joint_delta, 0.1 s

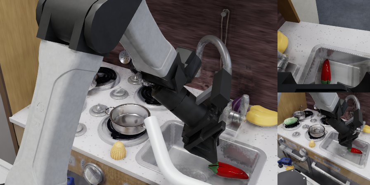R joints -4 119 67 -12 45 60, 415 -123 70, 25 -73 -63, -96 -28 -6, 50. Camera -161 -281 584, 72 44 -53, 52 -86 0

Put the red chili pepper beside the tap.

R497507498511497496501
